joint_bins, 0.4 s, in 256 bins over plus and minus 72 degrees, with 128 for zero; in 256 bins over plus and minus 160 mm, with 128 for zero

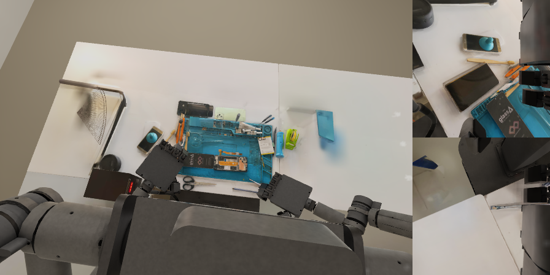R joints 121 -38 -17 87 -133 -33 -10, 121 -259 42, -22 -21 -95, -91 -32 28, 71, tips -106 -35 153, -141 -109 146, -122 -132 147, -52 -80 42, -35 -101 41. L joints -25 -99 -73 112 -141 -32 11, 209 220 151, 7 26 -96, 96 23 13, 76, tips -107 43 150, -142 125 146, -117 143 148, -47 84 40, -29 104 40. Camera 87 50 1035, 29 4 -96, 14 -99 0

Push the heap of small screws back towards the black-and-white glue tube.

120 123 141 131 136 139 97 110 128 128 128 128 128 129 128 128 128 128 128 128 128 128 128 128 128 128 128 128 128 128 114 128 128 128 128 128 128 128 128 128 128 128 128 128 128 128
